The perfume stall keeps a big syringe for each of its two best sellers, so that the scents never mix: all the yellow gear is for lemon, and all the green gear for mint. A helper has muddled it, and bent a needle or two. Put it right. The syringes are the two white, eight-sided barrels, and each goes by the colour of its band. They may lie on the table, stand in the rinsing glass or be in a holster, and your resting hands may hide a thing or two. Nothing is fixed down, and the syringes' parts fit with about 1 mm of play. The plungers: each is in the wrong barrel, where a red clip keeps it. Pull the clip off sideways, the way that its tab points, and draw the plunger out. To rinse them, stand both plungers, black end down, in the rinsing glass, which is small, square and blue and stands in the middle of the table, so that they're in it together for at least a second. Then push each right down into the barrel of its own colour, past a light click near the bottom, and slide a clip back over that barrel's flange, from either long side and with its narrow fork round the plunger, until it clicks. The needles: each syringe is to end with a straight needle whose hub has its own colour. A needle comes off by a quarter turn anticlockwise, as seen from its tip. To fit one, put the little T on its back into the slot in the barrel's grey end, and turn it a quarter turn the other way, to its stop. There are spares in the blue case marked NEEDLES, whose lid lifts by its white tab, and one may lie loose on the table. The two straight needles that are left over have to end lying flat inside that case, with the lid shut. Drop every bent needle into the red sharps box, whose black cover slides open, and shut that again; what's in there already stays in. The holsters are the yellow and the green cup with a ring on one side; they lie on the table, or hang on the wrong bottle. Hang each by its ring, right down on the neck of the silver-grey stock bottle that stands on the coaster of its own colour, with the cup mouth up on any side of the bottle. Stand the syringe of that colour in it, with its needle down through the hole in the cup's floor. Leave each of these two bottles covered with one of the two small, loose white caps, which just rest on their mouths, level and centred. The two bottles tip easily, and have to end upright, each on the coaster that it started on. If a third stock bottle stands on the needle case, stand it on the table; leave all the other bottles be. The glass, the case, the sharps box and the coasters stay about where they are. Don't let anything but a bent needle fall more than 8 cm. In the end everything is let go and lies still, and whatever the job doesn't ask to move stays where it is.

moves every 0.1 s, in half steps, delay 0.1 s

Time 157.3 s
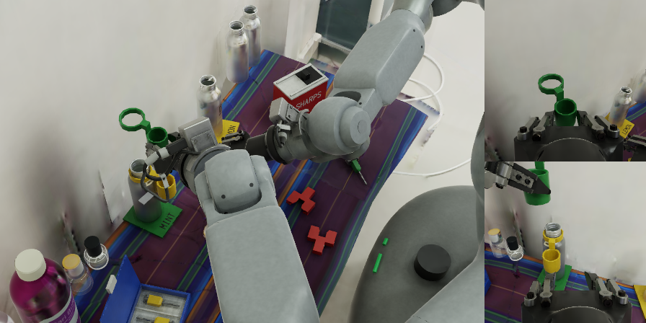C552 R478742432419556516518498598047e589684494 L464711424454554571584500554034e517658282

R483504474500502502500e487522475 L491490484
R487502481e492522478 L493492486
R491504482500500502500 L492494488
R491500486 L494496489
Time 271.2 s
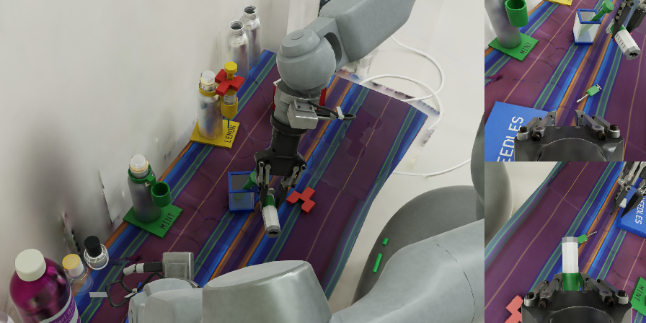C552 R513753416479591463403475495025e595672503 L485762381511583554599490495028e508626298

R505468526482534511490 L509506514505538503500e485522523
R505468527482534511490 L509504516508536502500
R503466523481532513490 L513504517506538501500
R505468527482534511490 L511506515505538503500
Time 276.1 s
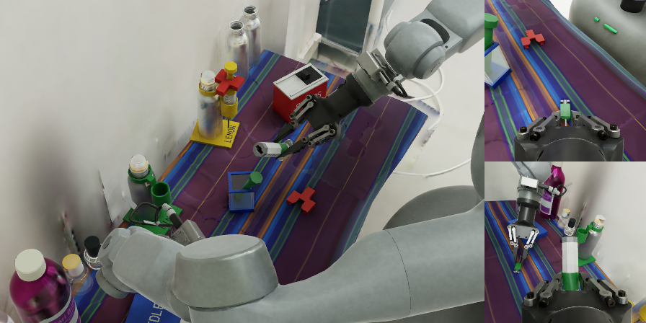C552 R515731434421555472452475584025e645679510 L502773395554577534554500416015e500651318

R509496514488516500490e514486503 L501458506499502504490
R513496525486524499490e516486503 L502440511499502506490
R514498519488520498490 L504426519498506510490e506462473
R516500513489516496490 L508428522495510513490e507464477
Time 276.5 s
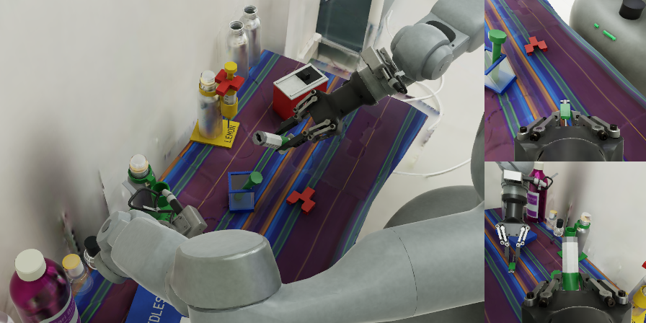C552 R516730437418552478464482591025e647677510 L502765395551580532553500415015e500645316

R508496512492514498490 L509434528498508512490
R503496507496506499490 L509436528495508513490
L507436524493510515490
L508432530495512515490
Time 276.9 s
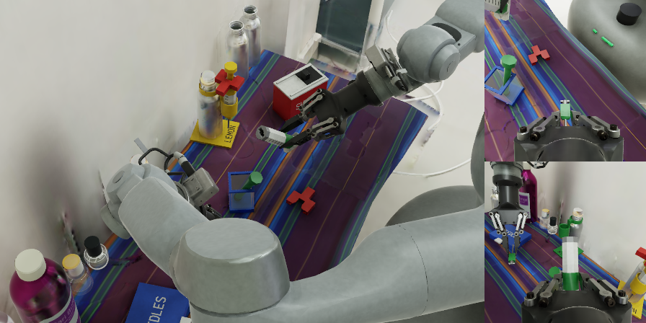C552 R517730439417553481470487594025e649677510 L502752400545586526549501413015e501637313

L508434530494510517490
Re494486507 L508432532494510519490e503466505
Re493484507 L510434533494510519490e503470507
R504504501 L509436538496508520490
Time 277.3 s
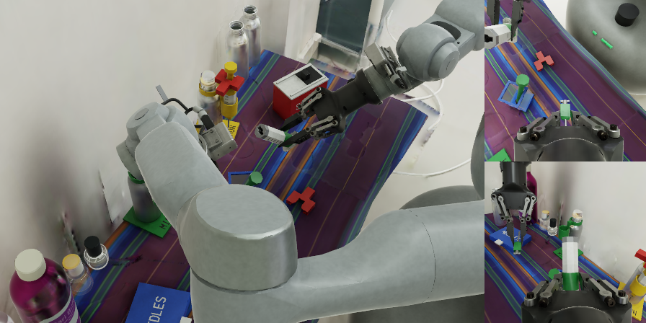C552 R517729439417552481470487594025e648676511 L502739405534592519543502410015e502629315

R504504499 L508436540496508522490
L509440538496508522490
L508444540495508524490
L507444544495506525490
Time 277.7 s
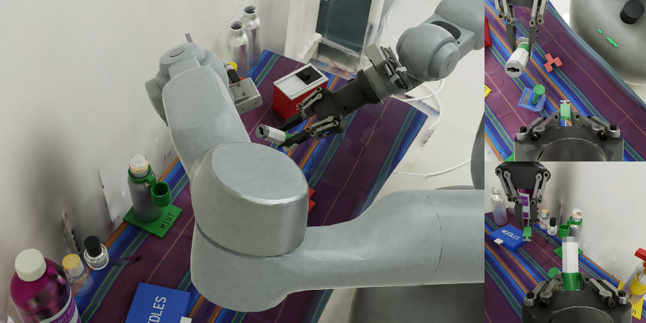C552 R517730439417553481470487594025e648676511 L503727413520597514539505408015e503621320

L510448543498506522490e505470534
L508460542498506522490e503478533
Re493488505 L508470542498504520490
Re493486507 L510474543498506518490
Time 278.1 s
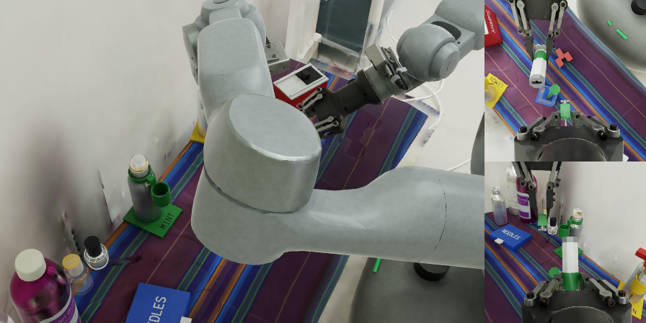C552 R517730439417553481470487594025e648675511 L503718421504599511535509407015e504614327

L503480533499504514490
R502504500 L505486527500502512490
L503492523500502510490
L504494521500502508490
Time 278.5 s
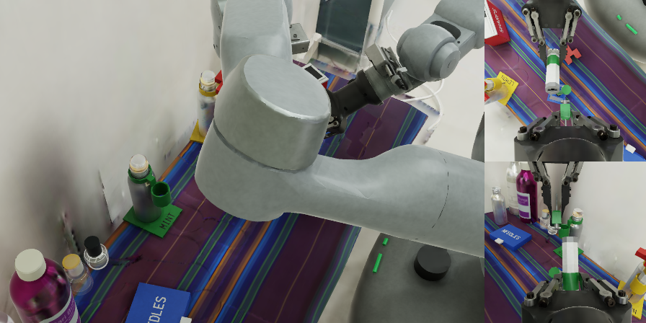C552 R517730439417553481470487594025e647674512 L504715427495599510533511406015e505610335

L503496517501502506490
L501496515501502506490
L502496513
L503496513501500504490
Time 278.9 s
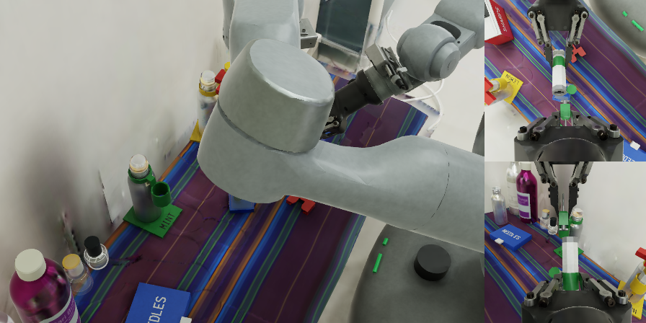C552 R517730439417553481470487594025e647674512 L504714430491599510532512406015e505609338

Re493490505 L502496513501500506490
Re493488505 L502496511
L503496507
L499498504
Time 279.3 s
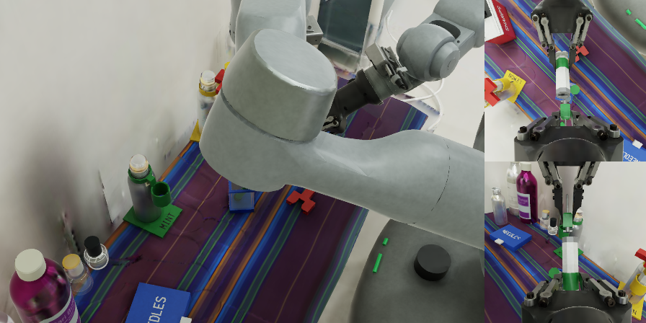C552 R517730439417553481470487594025e646672512 L504714432488599510531513406015e506608340

L500498502
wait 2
L502500502
L504500503
L507504506503500496490
L509508506503500495490
L509510504
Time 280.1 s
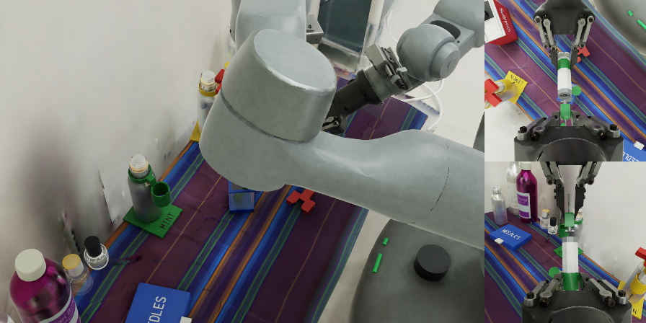C552 R517730439417553481470487594025e646672512 L505714433489599511531514406015e506609341

L509508506
L511508506
L509506504
L509506504
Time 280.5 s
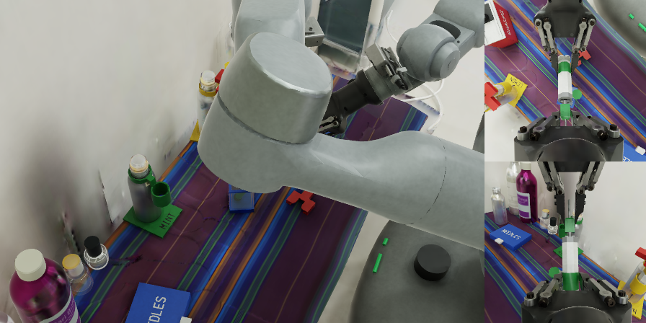C552 R517730439417553481470487594025e646672512 L506716434490599511532514406015e505610341

L509506504e505490507
L509508504e505488507
L504504501
hold
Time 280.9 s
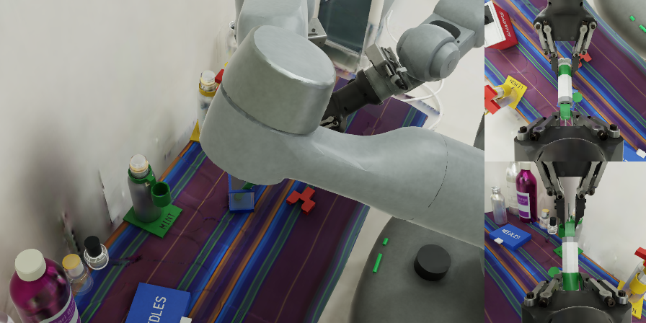C552 R517730439417553481470487594025e646672512 L507717434490599511532514406015e506609342

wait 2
R500498498492492498490 L502500500510510502490
R501500496485484493490 L502500500517518506490
R500498500480480490490 L500498502520522510490
R500498502479478492490 L500498502522524511490
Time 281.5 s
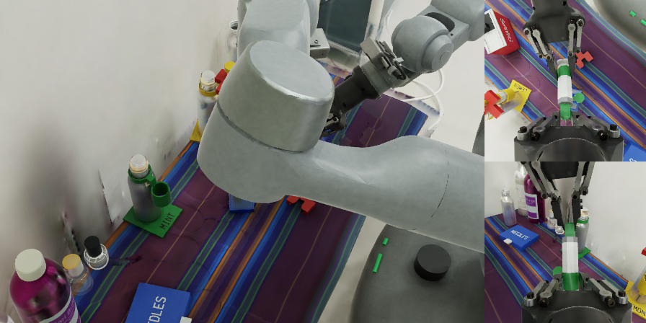C552 R518730439421554471462495593025e648669513 L508717434489597519524522405015e505609337

R500498502479478492490 L500498502524524511490
R500498500478478489490 L500498500522522511490
R498496500478476489490 L500498500522522511490
R498498502479476492490 L498498502522522511490
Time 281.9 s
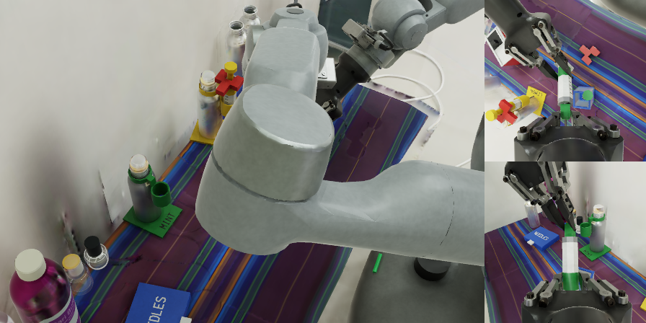C552 R518730438432553450448512584025e648666514 L508717435486592537505538408015e505612325

R496498499477478491490 L498500500522522511490
R496500497478478489490 L498502498522522511490e502532439
R497500495478476489490 L499502496522522511490e503536437
R499502496478476489490 L499502496521520508490
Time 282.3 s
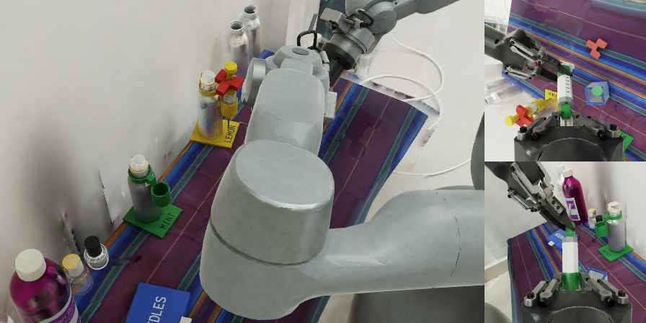C552 R518730439445548432436528571025e643668514 L508717435487583554485552416015e506616313

R496502497480478490490 L498502498519520508490
R496502497482480490490 L496504497519518508490
R496502497489488494490 L497504495511510504514
R497504495 L499504496502502500512
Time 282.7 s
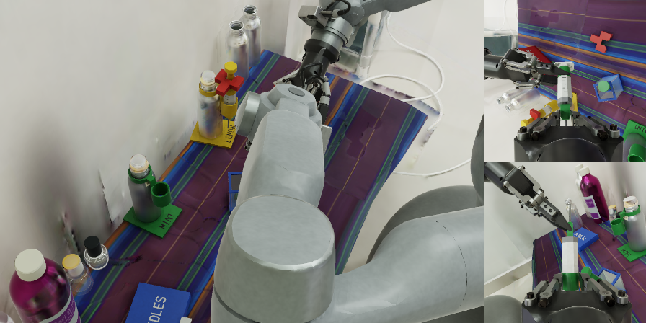C552 R518729438459541419429542557025e634670514 L508717435491574566471562427016e507621305

L498502498498500502511
hold
hold
hold
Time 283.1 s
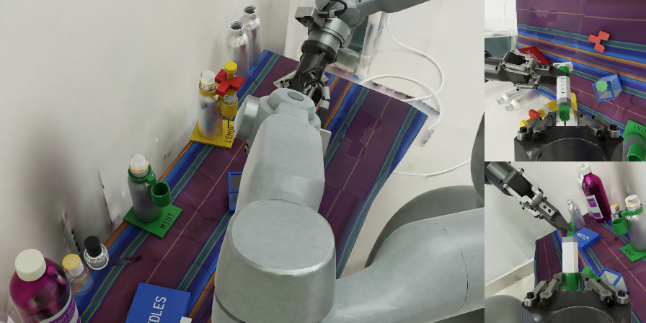C552 R518730438460541418429542556025e633671514 L508717435491574566471562427027e507621303

hold
L501494496
L502488492
L504476478e514506462
L509468467502502502500e523508448
L517470465504506511500
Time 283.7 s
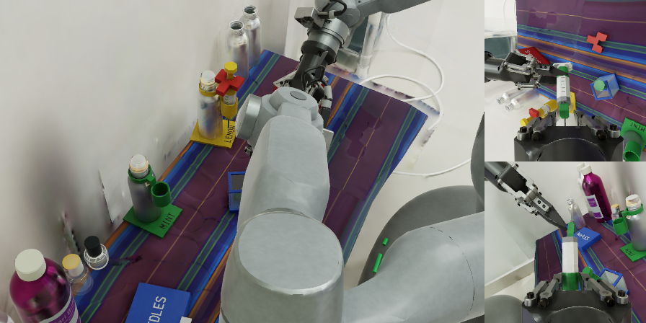C552 R518730438460541418429543556025e633671514 L508714432490574566470561427027e509621299

L528478465503510517500
R502498502504498503490 L539498467502514523500
R503498505509494506490 L542508472502518529500
R506494509516488509490 L542524474502518531510
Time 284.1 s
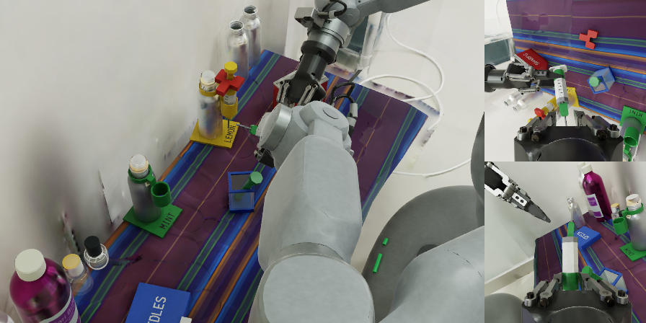C552 R518730438461542418427541555025e632671514 L512711425484571569455557431027e513622291

R509492514522484513490 L535530479502518531510e501526486
R509490518525480515490 L526542483500518529507e495532495
R511490517527480516490 L513548486503518527500
R509490516527480516490e500490502 L502552490502518529500
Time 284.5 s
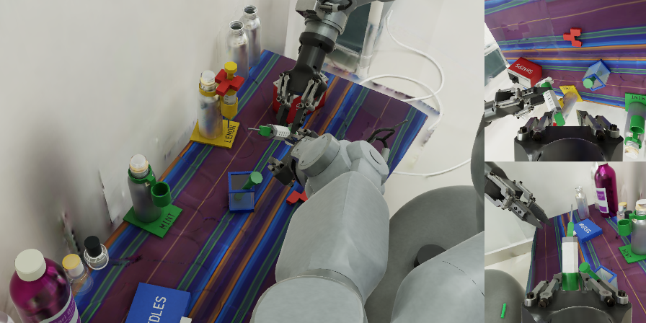C552 R520729441467552421418525551025e631667515 L517716422477564573434545440036e513627289

R513490515527478516490e502490502 L495556493502516529500
R507486516527478518490 L486554499502516531500
R507484516527478518490 L480556500500516531500
R511490517527480518490 L473554503500516531500
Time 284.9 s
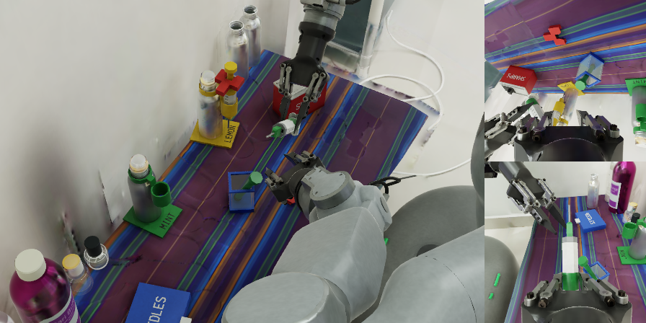C552 R522728445472564429409505540025e631664515 L515725422473556578418529451036e509631294

R513492517529480518490 L468554506500516531500
R513490515529478516490 L466554505500516531500e483540525
R511488515527478516490 L464552507501516533500e488546520
R512492513527478516490 L464544505502512529500
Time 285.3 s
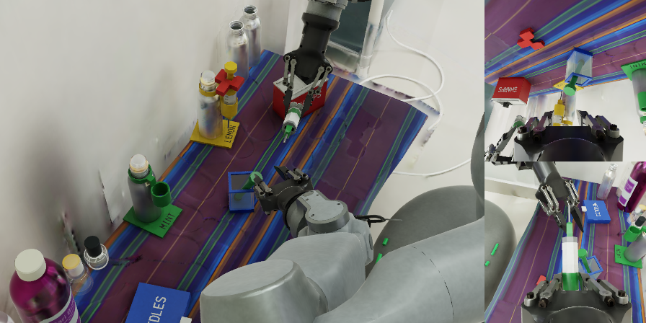C552 R524726448473575439404487525025e631660516 L510734424472549583408510463036e505636301

R514494513527478516490 L471540504501510525500
R514494511527478516490 L482526500500506512500
R514496513527480516490e512496500 L491514496e505518485
R514496509527478516490e512500500 L496502499e509518477
